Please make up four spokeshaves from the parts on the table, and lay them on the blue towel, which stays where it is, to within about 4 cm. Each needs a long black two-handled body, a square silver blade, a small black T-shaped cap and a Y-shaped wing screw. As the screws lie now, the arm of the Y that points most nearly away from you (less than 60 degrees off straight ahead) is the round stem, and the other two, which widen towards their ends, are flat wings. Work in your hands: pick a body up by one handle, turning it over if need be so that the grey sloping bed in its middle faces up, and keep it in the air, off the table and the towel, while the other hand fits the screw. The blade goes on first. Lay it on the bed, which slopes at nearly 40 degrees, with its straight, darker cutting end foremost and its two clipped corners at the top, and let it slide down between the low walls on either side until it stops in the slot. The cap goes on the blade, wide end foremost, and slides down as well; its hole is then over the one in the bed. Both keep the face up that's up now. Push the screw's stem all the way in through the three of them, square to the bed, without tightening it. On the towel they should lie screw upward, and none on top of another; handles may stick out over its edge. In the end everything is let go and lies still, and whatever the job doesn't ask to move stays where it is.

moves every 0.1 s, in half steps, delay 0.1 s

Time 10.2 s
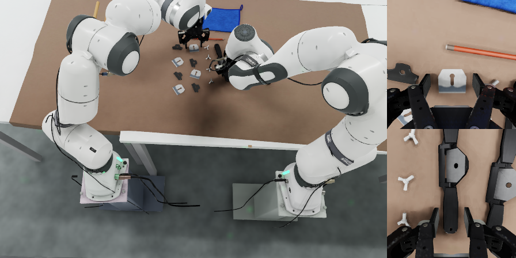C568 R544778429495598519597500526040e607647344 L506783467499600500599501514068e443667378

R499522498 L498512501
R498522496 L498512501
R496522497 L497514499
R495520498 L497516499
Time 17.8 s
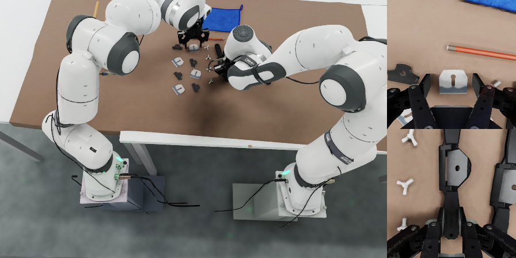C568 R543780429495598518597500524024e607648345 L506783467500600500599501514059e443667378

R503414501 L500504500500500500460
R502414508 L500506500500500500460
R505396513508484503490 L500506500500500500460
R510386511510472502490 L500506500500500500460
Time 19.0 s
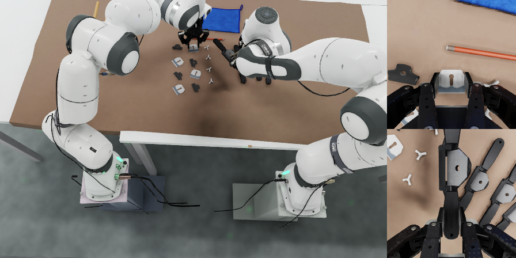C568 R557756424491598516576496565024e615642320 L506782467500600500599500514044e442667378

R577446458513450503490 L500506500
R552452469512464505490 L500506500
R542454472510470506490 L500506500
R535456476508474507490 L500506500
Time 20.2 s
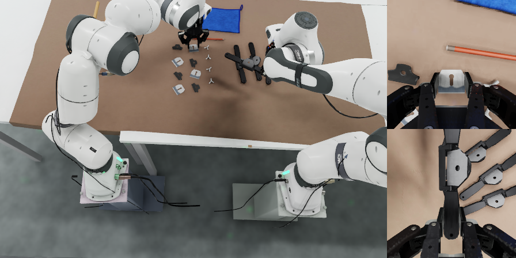C568 R576751415488598515546493588024e625643302 L506782467500600500599500514044e442667378

R507464492509492509490 L500506500
R502464495509494509490 L500506500
R495464496506496508490 L500506500
R492466497506498508490 L500506500
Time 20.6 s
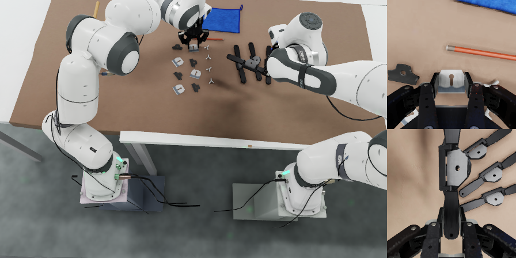C568 R579751414487598515544492590024e627643301 L506782467500600500599500514044e442667378

R491468500506498508490 L500506500
R492468502506498508490 L500506500
R492468502506498508490 L500506500
R492470502506498508490 L500506500
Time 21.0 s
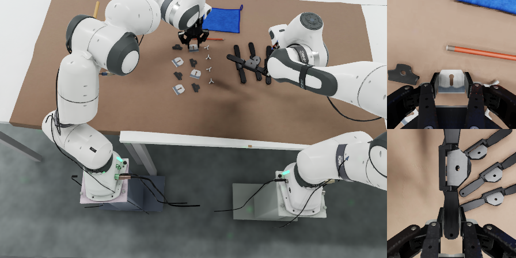C568 R578749414486598516543492590024e628644299 L506782467500600500599500514044e442667378

R494478501505500506490 L500506500
R497490499 L500506500
L500506500
R500506500 L500506500
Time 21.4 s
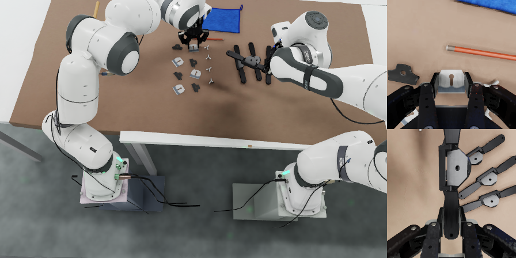C568 R578746414483597518543491590024e629645297 L506782467500600500599500514044e442667378

R501506502 L500506500
R499504503 L500506500
R498502505 L500506500
R498502505 L500506500
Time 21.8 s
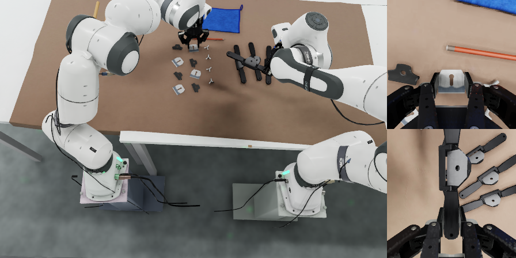C568 R578746413483597518543491590024e630645297 L506782467500600500599500514044e442667378

R498502505 L500506500
R498502505 L500506500
R498502505 L500506500
R498502505 L500506500
R498502505 L500506500
R499502503 L500506500
L500506500
L500506500
L500506500
L500506500
L500506500
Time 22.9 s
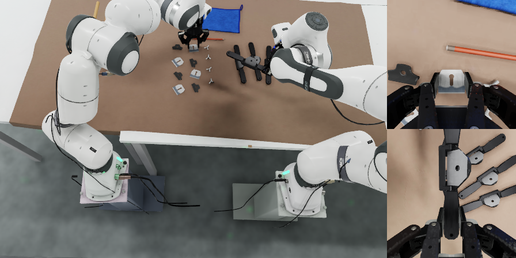C568 R578747414483597518543491590024e629645297 L506782467500600500599500514044e442667378

L500506500
L500506500
L500506500
L500506500
L500484500
L500464500
L500422500508506498490
L500380500514510497490
L504344494523516497490
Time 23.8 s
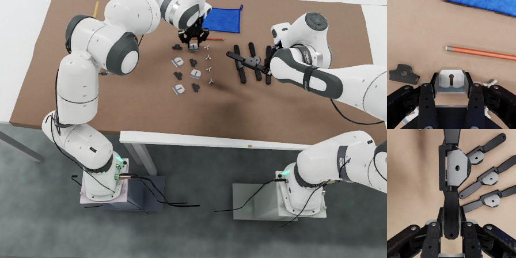C568 R578747414483597518543491590024e629645297 L506778468501600503599499511044e441665376

L505326484528520497490
L520328460532524497490
L532340443536526495490
L551364424538528496490
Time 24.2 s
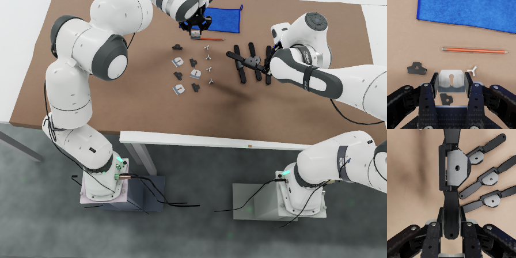C568 R578747414483597518543491590024e629645297 L510754467503598518600497500044e436656365

L565382411540528495490
L565408411536524495490
L558428416530520493490
L552438426528516493490
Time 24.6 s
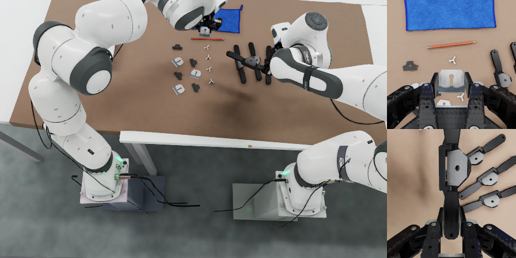C568 R577747414483597518543491590024e629645297 L519741456509594533599497484044e432650354

L532454452520508494490
L534456453520508494490
L541456452522508495490
L553454441526512494490
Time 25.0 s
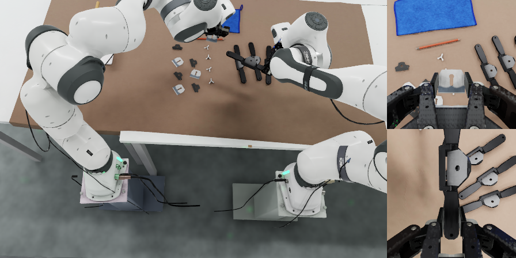C568 R577747414483597518543491590024e629645297 L526736447513590542597498474044e429647348

L541460452519508493490
L542462447519508493490
L543464449521508494490
L552466440523508493490
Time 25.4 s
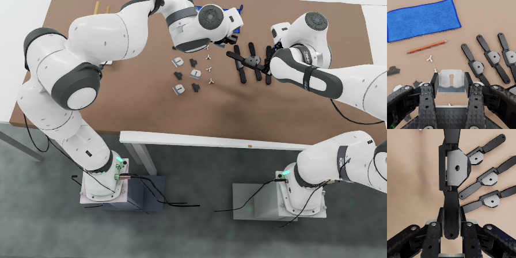C568 R577747414483597518543491590024e629645297 L534734439518585549594499466044e428646344

L541468452517504494490
L546474454516506492490
L553476459519506493490
L564480454521508492490
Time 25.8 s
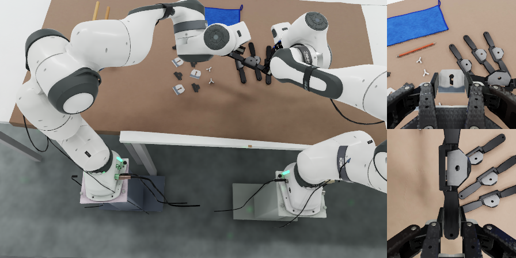C568 R578747414483597518543491590024e629645297 L542734430523580555592502460044e429646342

L552482465514504493490
L562494477512502492490
L568504492510500493490
L574510500508500494490
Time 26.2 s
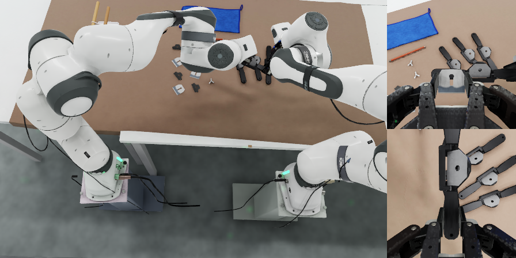C568 R578747414483597518543491590024e629645297 L549734422527575561589504455044e431647342

L577508506505498493490
L573504515504496494490
L563500522504494494490
L554496526504494494490
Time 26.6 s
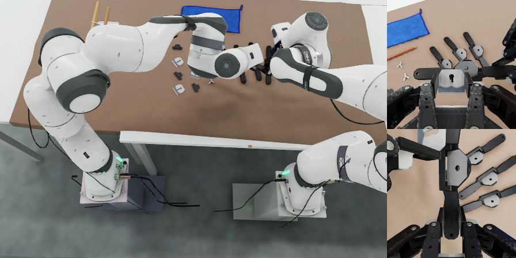C568 R578747414483597518543491590024e629645297 L557739420529574560588504453044e435648345

L547492526504492494490
L541488524504492494490
L539486523504492494490
L538486521504492495490
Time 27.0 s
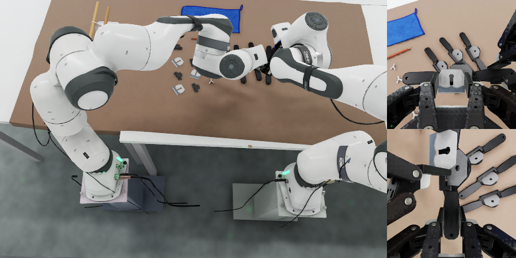C568 R578747414483597518543491590024e629645297 L560741421530574560588504452044e438650348

L538486521504492495490
L533486521504490495490
L529484521504490495490
L524482521503490496490
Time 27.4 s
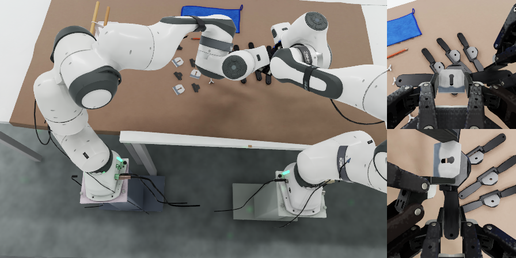C568 R578747414483597518543491590024e629645297 L563742421530574560588504452044e440651349

L523478522504490495490
L520478521504490495490
L519478520504490495490
L517482516503492496490
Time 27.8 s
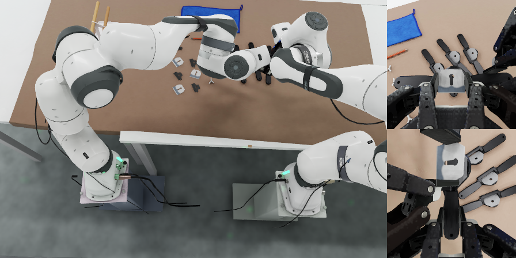C568 R578747414483597518543491590024e629645297 L564741422529573562589503454044e441652349

L513488512
L508496507
L502500504
hold
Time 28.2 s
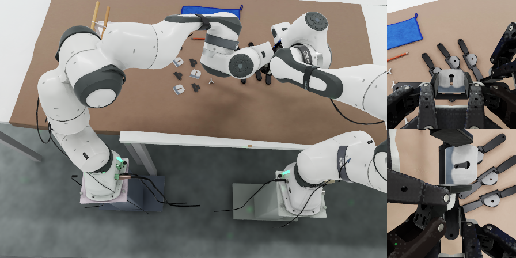C568 R578747414483597518543491590024e629645297 L566739423528573563590503456044e442652350

hold
L497498499
L497498499
L497498499
L497498499
L497498499
L497498499
L497498499
L497498499
L497498499
L497498499
L497498499
L497498499
L497498499
L497498499
L496500502
L497504504
L498506505499502498490
L499510507
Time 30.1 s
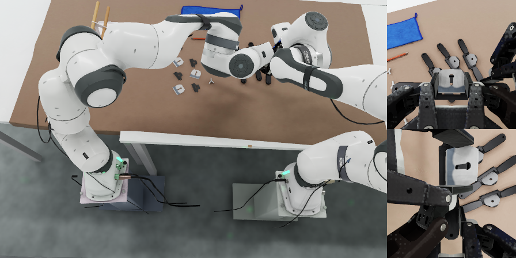C568 R578747414483597518543491590024e629645297 L566739424528573563590503456044e442652350

L500512509
L501514511
L502516508
L502516508
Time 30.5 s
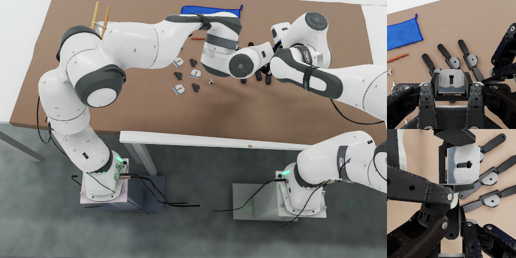C568 R578747414483597518543491590024e629645297 L565739424528572563590503456044e442652351

L503516505
L503514505495502496490
L505514504495502496490
L505514504495502496490
L505514504
L504510503
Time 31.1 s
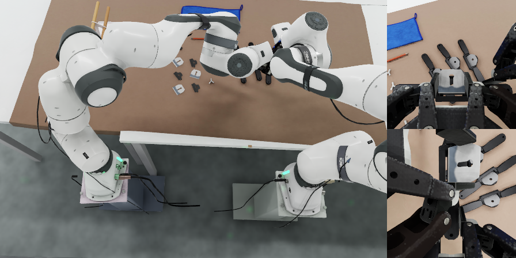C568 R578747414483597518543491590024e629645297 L565740425529572562589502455044e442652351

L504506500
L504502500
hold
hold
